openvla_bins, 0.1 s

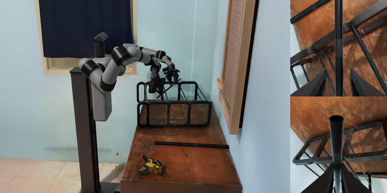R 103 -23 1792, 34 79 50, -88 9 46, 10. L 200 -92 1988, 10 98 -20, -85 19 49, 34. Camera 893, 0 -94 -34

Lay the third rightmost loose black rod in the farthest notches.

128 128 128 128 128 128 0 128 128 128 128 128 127 0
